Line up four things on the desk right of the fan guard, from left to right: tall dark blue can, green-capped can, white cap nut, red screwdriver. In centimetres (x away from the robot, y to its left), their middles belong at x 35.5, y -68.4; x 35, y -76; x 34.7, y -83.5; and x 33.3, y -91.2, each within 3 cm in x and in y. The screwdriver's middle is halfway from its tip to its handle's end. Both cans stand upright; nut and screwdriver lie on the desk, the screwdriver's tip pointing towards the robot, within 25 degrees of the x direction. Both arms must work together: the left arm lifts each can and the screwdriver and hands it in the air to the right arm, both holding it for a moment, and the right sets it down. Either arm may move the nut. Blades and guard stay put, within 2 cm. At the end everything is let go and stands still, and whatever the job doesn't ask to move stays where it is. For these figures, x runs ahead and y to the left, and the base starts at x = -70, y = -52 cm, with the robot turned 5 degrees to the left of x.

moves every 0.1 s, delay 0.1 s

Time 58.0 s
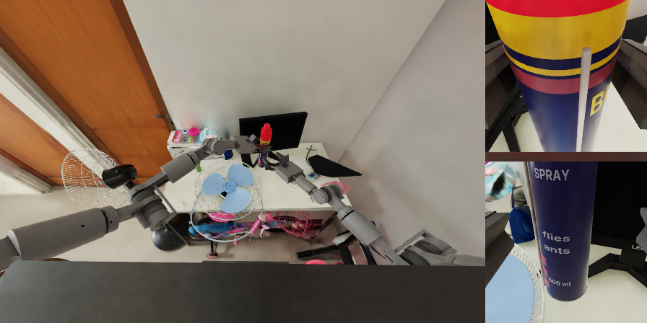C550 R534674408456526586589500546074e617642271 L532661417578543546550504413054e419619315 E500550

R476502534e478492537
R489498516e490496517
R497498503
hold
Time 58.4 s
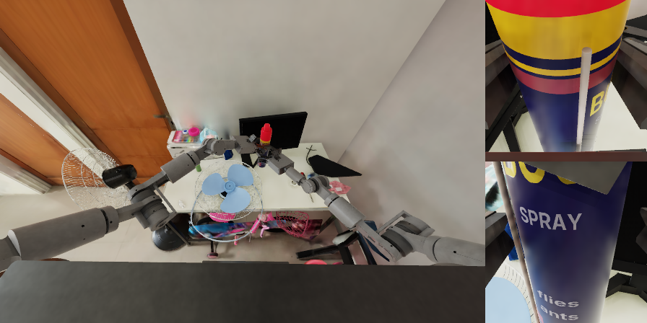C550 R527673419456525586589500546074e610640283 L531661417578543546550504413054e419619315 E500550

hold
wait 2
R500501500501500500460
R500500500501500500460
R500500500500500500460
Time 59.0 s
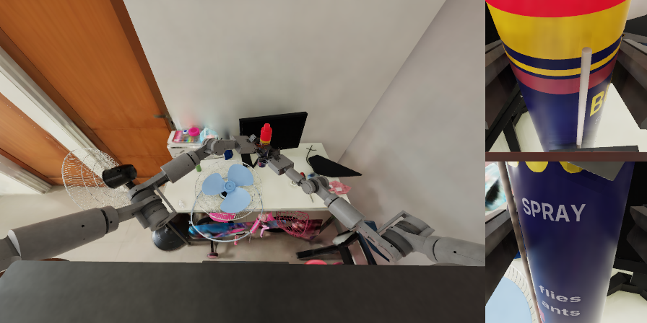C550 R527674419455525586589500546059e610640283 L531661417578543546550504413054e419619315 E500550

R500501500500500499460
R500500500500500500460
R500500500500500500460
hold
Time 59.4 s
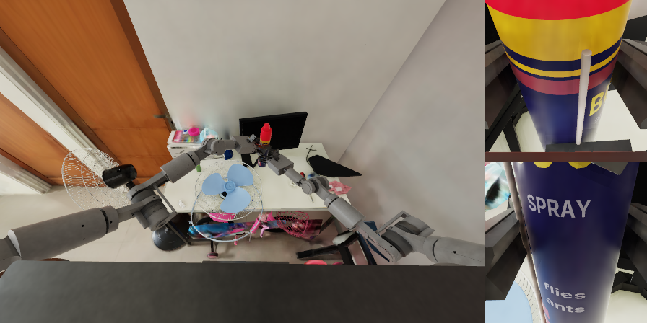C550 R527674419455525586589500546053e610640283 L531661418577543546550503413054e419619315 E500550

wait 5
L500500500500500500521
L500500500500500500521
L492493495500500500520
L485487490499500500509
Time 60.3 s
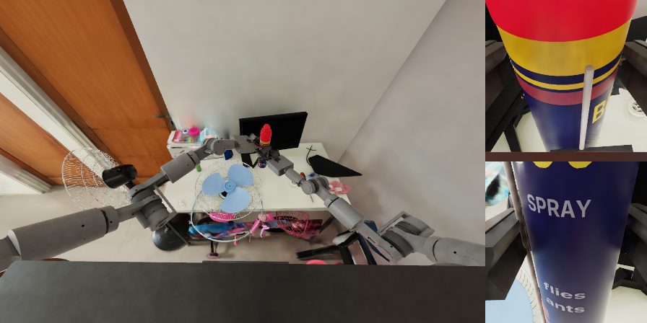C550 R527676418455526586589500546053e610640282 L532659417578542547550504413069e417619315 E500550

L473480484e465515493
L464474479e456517491
L469482486501499501500
L478491495
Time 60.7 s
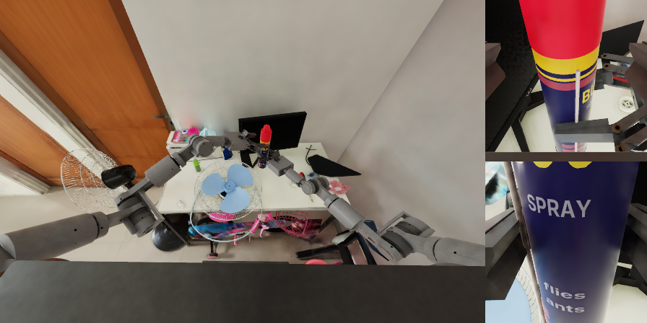C550 R527676418455526586589500546053e610640282 L520648412578542547550504413074e406625312 E500550

L490497498
L497500500
hold
hold
